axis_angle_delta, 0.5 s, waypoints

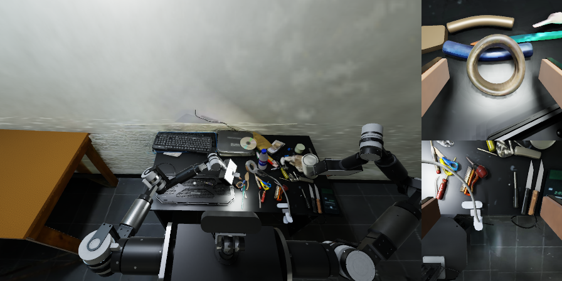R 338 -458 365, 30 0 -96, 1 -100 0, 74. L 452 -127 41, -16 -60 -78, -95 30 -4, 64. Camera -112 61 1129, 64 0 -77, 2 -100 2

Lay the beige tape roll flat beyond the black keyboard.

left position: -0.3 -0.7 -1.7; rotation: 0.16 -0.98 -0.08 0.4; gripper: 5.8
